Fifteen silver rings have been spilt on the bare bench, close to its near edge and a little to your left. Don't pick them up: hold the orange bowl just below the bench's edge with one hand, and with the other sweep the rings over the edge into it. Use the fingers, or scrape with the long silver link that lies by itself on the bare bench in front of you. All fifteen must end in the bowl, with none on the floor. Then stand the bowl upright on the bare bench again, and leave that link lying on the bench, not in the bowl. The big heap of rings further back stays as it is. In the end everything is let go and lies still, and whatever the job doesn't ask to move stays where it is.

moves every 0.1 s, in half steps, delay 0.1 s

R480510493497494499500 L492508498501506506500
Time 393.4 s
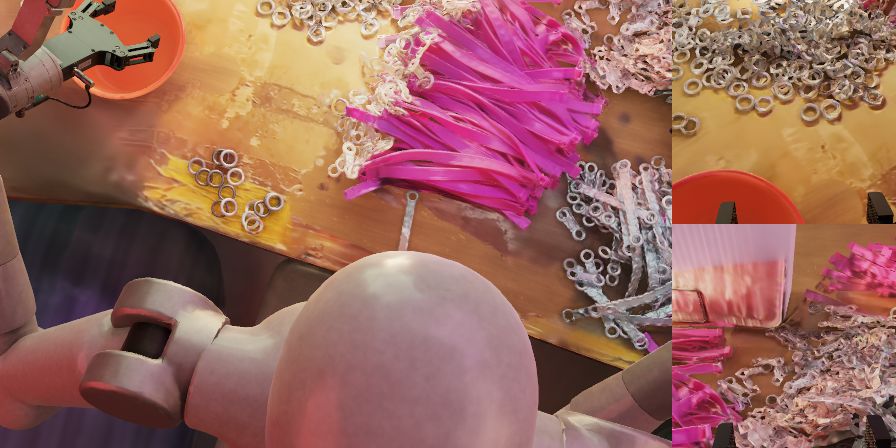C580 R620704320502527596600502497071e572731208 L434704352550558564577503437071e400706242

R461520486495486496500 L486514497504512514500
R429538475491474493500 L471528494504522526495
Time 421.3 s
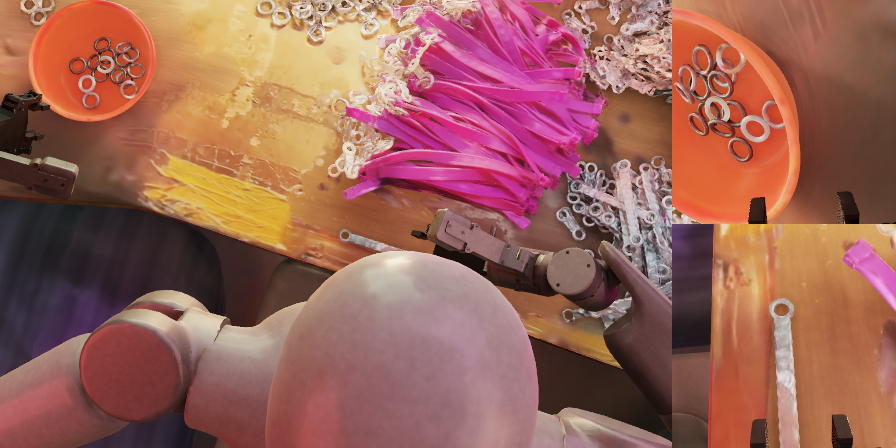C580 R527746281431568523532500595035e622695201 L392732327519588544465548419039e390677221

hold
hold
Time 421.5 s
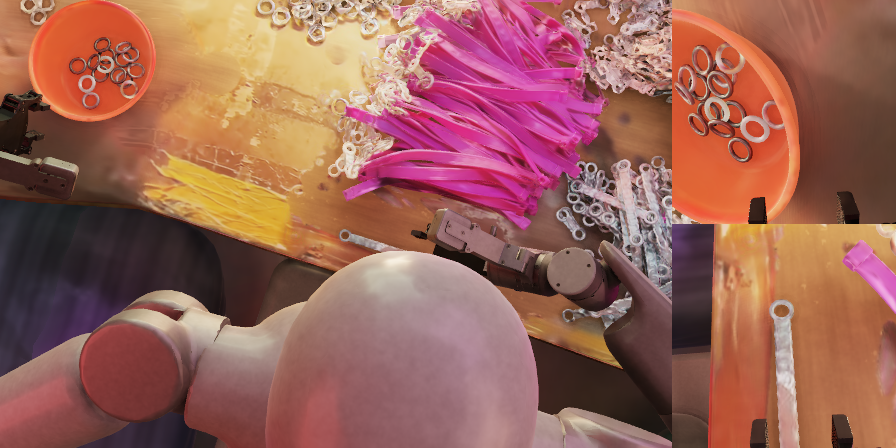C580 R527746281431568523532500595035e622695201 L392732327519588544465548419039e390677221

hold
hold
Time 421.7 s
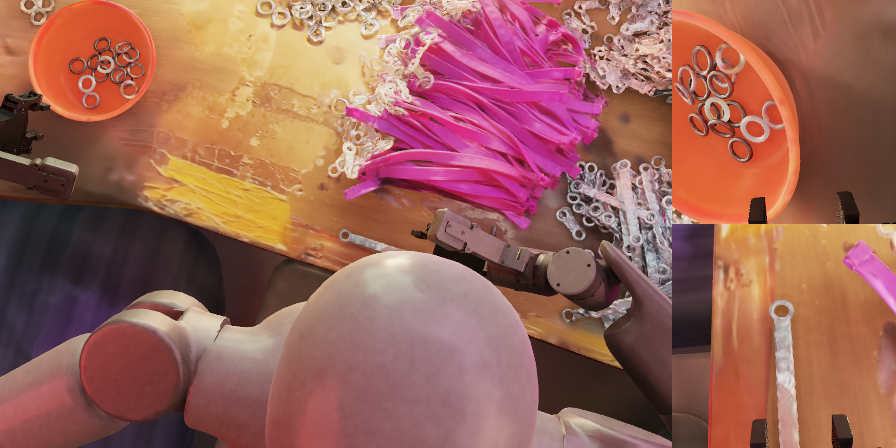C580 R527746281431568523532500595035e622695201 L392732327519588544465548419039e390677221

hold
hold
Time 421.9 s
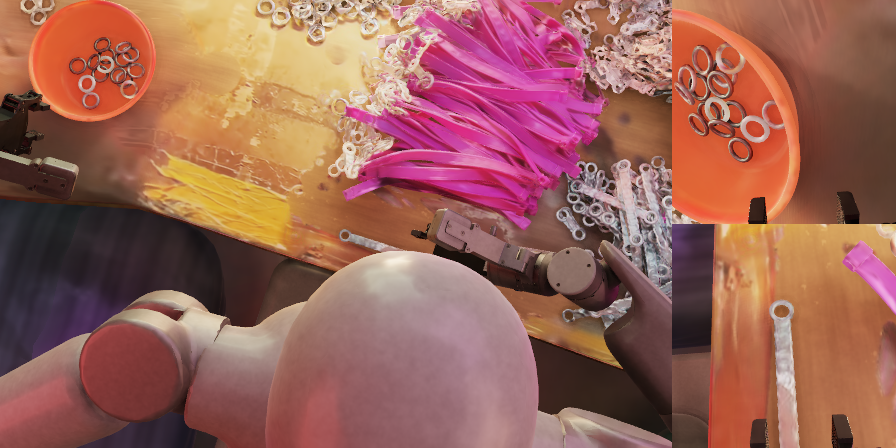C580 R527746281431568523532500595035e622695201 L392732327519588544465548419039e390677221

hold
hold
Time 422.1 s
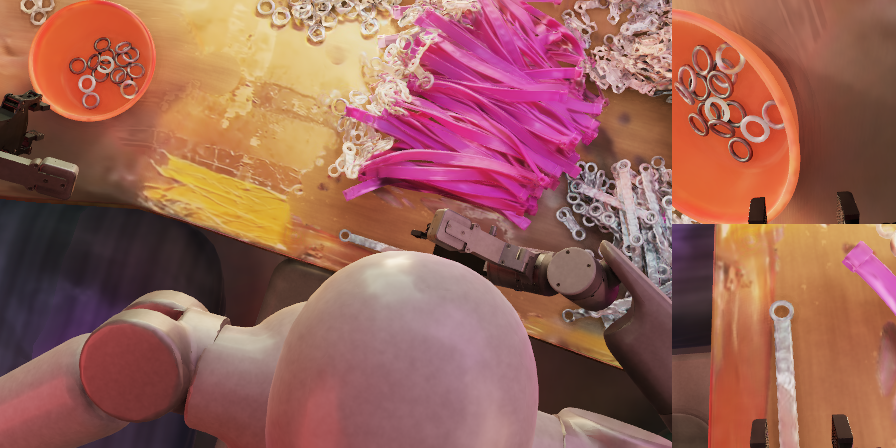C580 R527746281431568523532500595035e622695201 L392732327519588544465548419039e390677221

hold
hold
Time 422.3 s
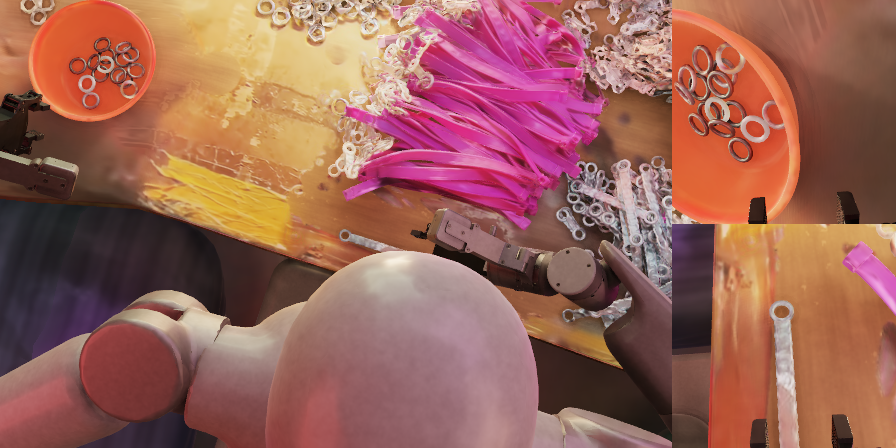C580 R527746281431568523532500595035e622695201 L392732327519588544465548419039e390677221

hold
hold
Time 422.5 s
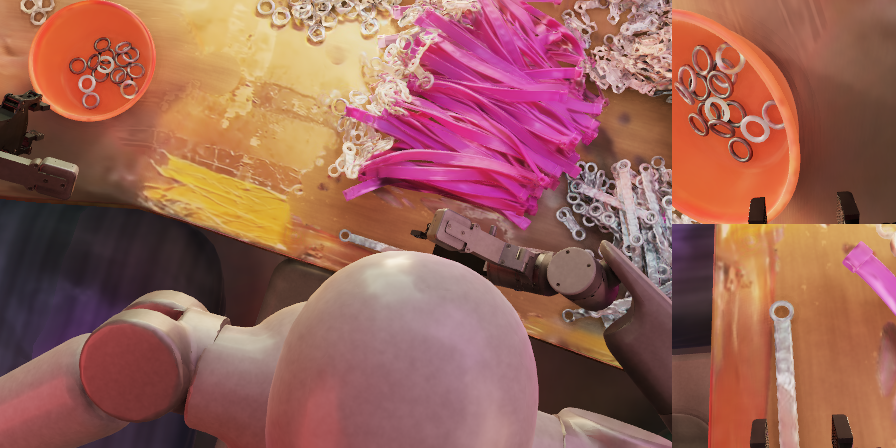C580 R527746281431568523532500595035e622695201 L392732327519588544465548419039e390677221

done
